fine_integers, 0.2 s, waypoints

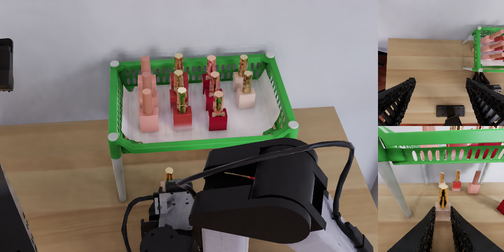R 272 54 46, 100 2 -7, 2 -100 -2, 29. L 283 311 300, 47 -2 -88, 1 -100 2, 94. Camera -250 64 742, 70 -6 -71, -8 -100 0
27155,5431,4561,-22784,64,-21243,2862,28286,31067,29977,30272,185,7615,9381

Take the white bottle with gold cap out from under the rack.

23176,4707,4446,-22372,-613,-20881,2280,28351,31132,29982,30277,228,7647,9400
